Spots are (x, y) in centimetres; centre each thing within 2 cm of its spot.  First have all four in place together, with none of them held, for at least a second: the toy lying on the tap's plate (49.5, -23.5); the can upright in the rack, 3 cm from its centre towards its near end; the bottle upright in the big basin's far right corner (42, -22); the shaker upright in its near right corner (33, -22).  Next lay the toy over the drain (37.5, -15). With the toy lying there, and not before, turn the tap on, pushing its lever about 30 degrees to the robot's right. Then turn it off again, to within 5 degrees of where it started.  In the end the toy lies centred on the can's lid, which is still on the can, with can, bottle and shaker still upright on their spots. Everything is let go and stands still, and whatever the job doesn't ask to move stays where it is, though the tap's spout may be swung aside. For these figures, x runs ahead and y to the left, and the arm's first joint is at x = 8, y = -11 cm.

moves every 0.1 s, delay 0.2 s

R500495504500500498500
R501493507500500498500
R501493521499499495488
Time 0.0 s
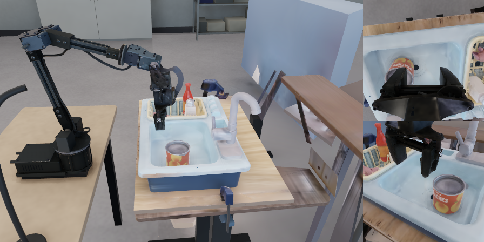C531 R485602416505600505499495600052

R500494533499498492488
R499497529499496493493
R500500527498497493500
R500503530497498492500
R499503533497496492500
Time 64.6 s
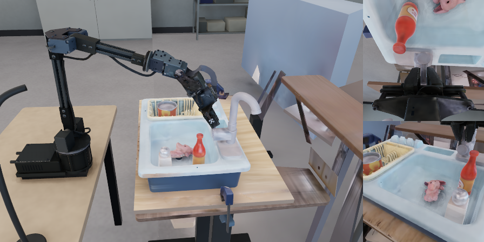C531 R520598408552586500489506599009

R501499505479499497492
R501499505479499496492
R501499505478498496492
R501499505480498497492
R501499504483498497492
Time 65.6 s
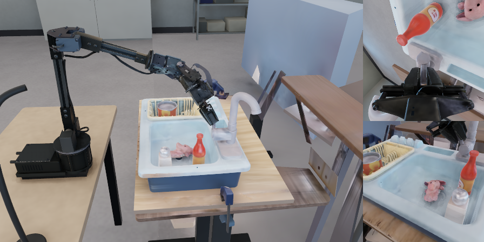C531 R520599410555572458492554584009

R502498501497499498528
R502498502497498498521
R501498501
hold
hold
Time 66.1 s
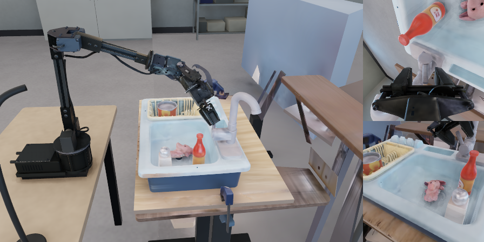C531 R520599409556571457494556583035

hold
hold
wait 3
R496493504
R491487508
R484482513504499500500
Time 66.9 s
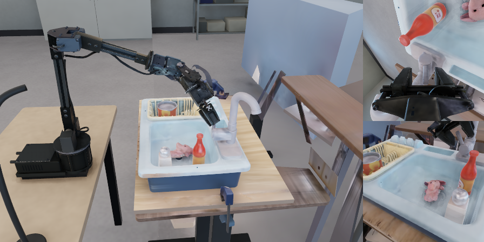C531 R520599409556571456493557582035

R479477516508498501500
R476488509515497501505
R475503504521496502505
R478513500522496503500
R482518496522498503500
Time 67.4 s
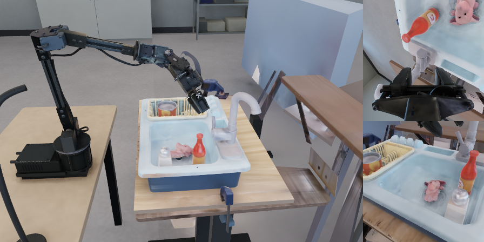C531 R511594415556577470482547586039

R485521498522498503500
R487519498520499503500
R492511498515501501500
R495509499513502501500
R497509500512501501500
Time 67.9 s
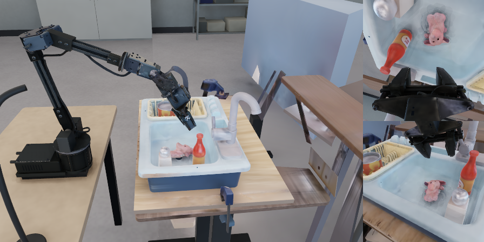C531 R504604414551586496471522593040

R497508500511501501500
R498507500510502501500
R499505501509502500500
R500505502507502500500
R500507501507502501500
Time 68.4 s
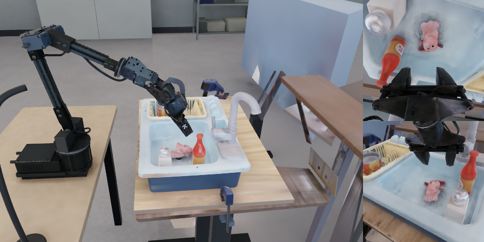C531 R502607413550586508468510594040

R501507501507502500500
R501507501506503500500
R501504502505503500500
R502501502505503500500
R503499502505503499500
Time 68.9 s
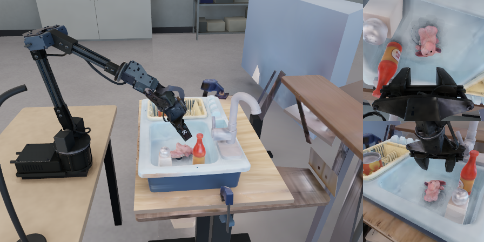C531 R501610413548587512466506594040

R502500502504503499500
R502499502504503499500
R502499501504503499500
R501500501503502500500
hold
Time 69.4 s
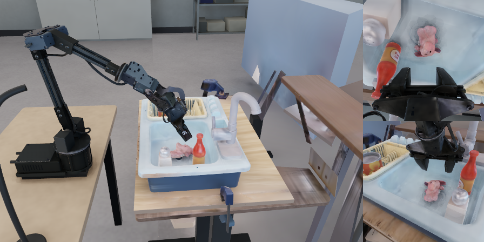C531 R501610414549586513467504594040

hold
hold
hold
R500506500
R499513500
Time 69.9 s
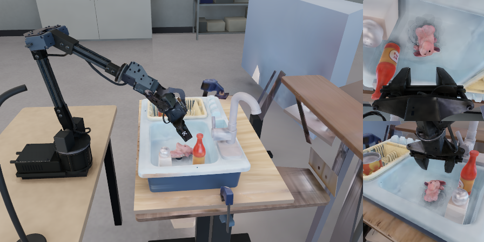C531 R501610414549586514468503595040

R498522500
R498528500
R498525499
R498519499
R499512500
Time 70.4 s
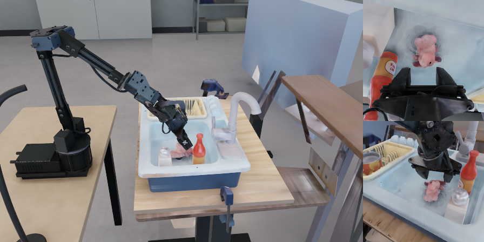C531 R502620414549586515468502595040

R499509500
R499505500500500500460
R499502500500500500460
R499501501500500500475
R500501501500500500480
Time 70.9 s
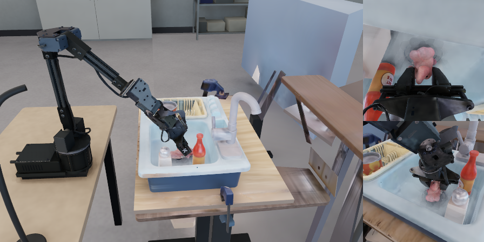C531 R502623414550586515468502595021

R500501500500500500481
R500500500500500500481
R500493500
R499487500
R500474500
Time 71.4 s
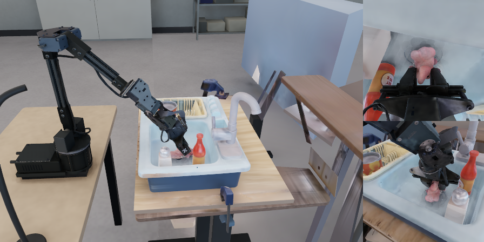C531 R502623414550586515468502595020

R499466499
R501467497496497498490
R501474497496498498490
R500486496496498500490
R499494496496497500490
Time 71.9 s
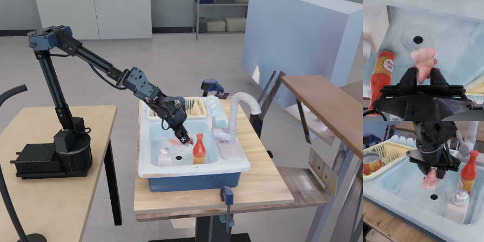C531 R501613415548586518471496596020

R498497496496498500490
R499498496496498500490
R499498497496498500490
R499498497496498500490
R499498498
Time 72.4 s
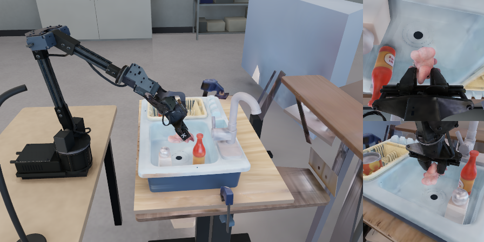C531 R501611415549586518471497596020

R499498499
hold
hold
hold
hold
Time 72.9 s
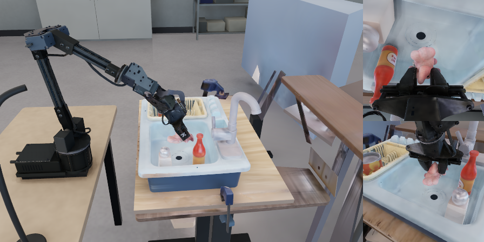C531 R501611414548586516469500595020

R499495505
R497489509
R495486522
R492487533
R492490534500497499490
R490493535500497500490
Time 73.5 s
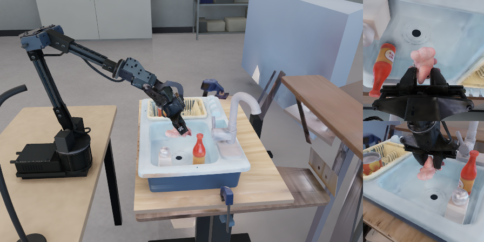C531 R500607418549586514473499596020

R490493537
R489494540500496500490
R492497526500496500490
R492498526500497500490
R490498532
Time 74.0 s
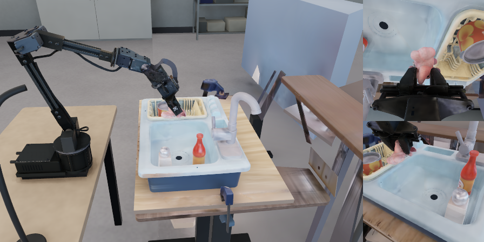C531 R496602435549586516471499596020

R488497540499497500490
R492498527499496500490
R493501526500496500490
R492504527
R492504528
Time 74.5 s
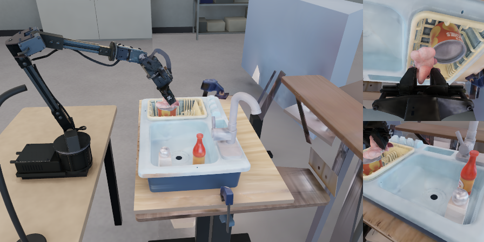C531 R491601447549586515471499596020

R493505524499497501490
R495510517
R496512512
R497512509
R498511508
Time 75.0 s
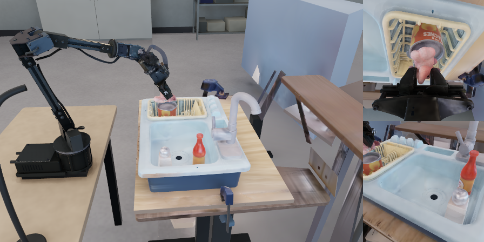C531 R488602457549586516471499596020

R498508506
R498509504
R499510503
R499512502
R499512502
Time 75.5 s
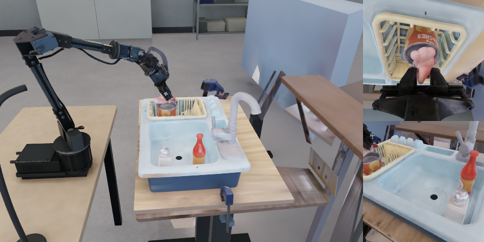C531 R488604459549586516471499596020

R499509502500499500516
R499505502500499500516
R498505502499499501513
R499504502
R498504502
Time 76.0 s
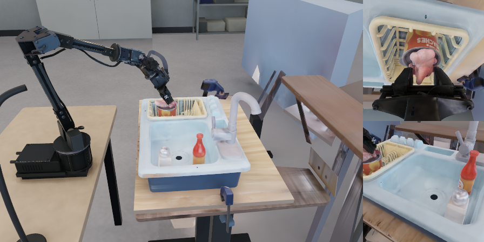C531 R489606459550585516471499596033

R498505502
R499503501
R500502500
hold
hold
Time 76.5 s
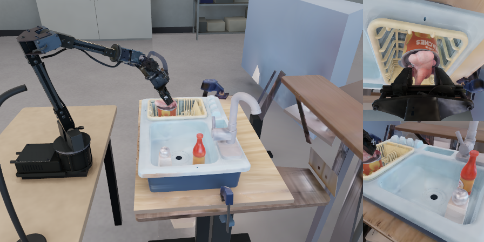C531 R488607459549586516471499596034

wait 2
R498494499
R496489499
R491477498
R487467498
R486460500503499499517
R486460501504499499517
R489470502503500500510
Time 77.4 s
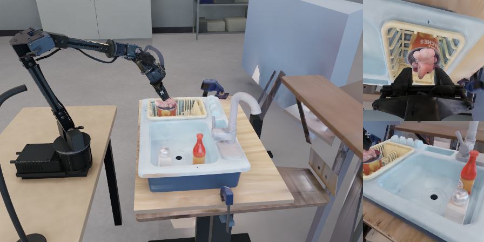C531 R485601457548587512471503596038

R491478503503500501500
R493488503503500501500
R495494503503500501500
R496497502503500502500
R496498502503500502500
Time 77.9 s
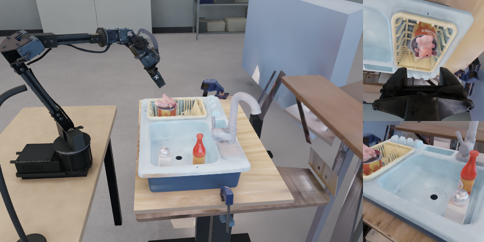C531 R482590457550586512470504595051

R496498502503500502500
R496497502503501502500
R497498502
R498499502
hold
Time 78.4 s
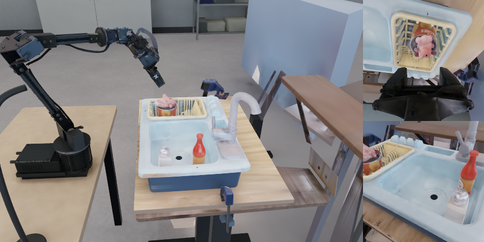C531 R482590457549586513470503595051

hold
hold
hold
hold
hold
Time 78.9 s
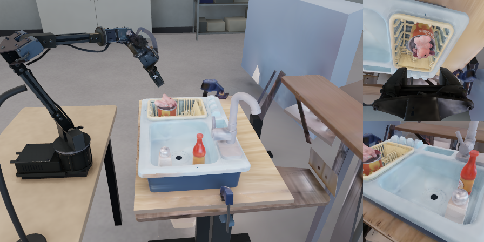C531 R481590457549586514470501595051

hold
hold
hold
hold
hold
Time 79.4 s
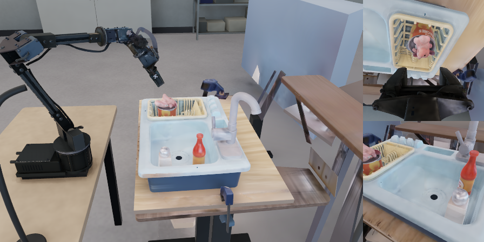C531 R481590457549586514470501595051

hold
hold
hold
hold
hold
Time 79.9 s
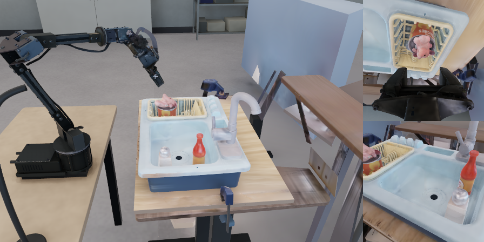C531 R481590457549586514470501595051

done
